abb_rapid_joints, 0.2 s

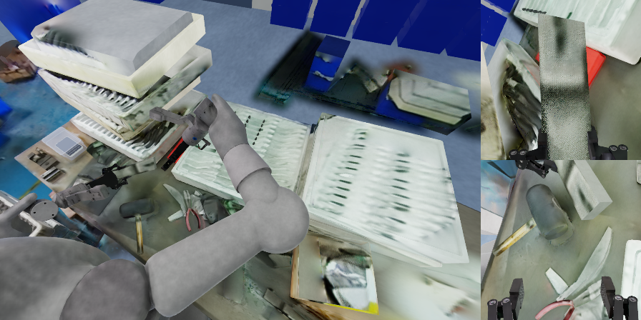R joints 89 59 -92 -88 53 41 74, 404 -156 285, -16 65 -74, 92 -19 -36, 69. L joints 6 39 30 -125 26 21 -22, 406 56 188, 73 -55 -40, -61 -28 -74, 35. Camera 30 -406 888, 53 0 -85, 1 -100 1
T_ROB_R: MoveAbsJ [88.9,59.2,-91.6,-87.6,52.7,40.7,73.7], vmax, fine, tool0;
T_ROB_R: g_MoveTo 69.4;
T_ROB_L: MoveAbsJ [5.8,39.5,29.9,-125.0,26.3,20.9,-21.7], vmax, fine, tool0;
T_ROB_L: g_MoveTo 35.1;

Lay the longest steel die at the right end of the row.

T_ROB_R: MoveAbsJ [89.0,59.2,-91.6,-87.6,52.8,40.6,73.8], vmax, fine, tool0;
T_ROB_R: g_MoveTo 70.6;
T_ROB_L: MoveAbsJ [9.0,37.7,26.9,-126.8,21.8,28.5,-23.0], vmax, fine, tool0;
T_ROB_L: g_MoveTo 0.0;
